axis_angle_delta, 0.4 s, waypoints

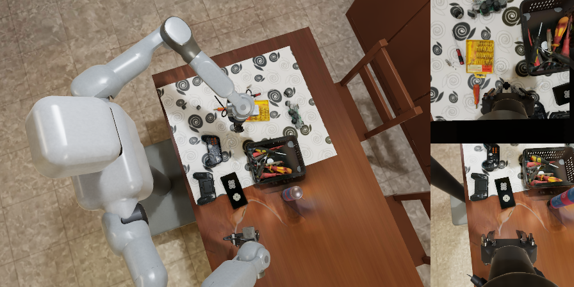R 342 -384 121, 3 20 -98, 99 -15 0, 70. L 482 55 61, 3 -4 -100, -24 -97 4, 26. Camera 258 -273 1454, 7 21 -98, 95 -33 0

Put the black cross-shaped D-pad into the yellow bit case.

right position: 0.0 0.0 0.0; rotation: -0.02 -0.58 0.81 0.4; gripper: 7.0
left position: 10.1 8.3 0.2; rotation: 0.82 -0.56 0.06 1.7; gripper: 2.2
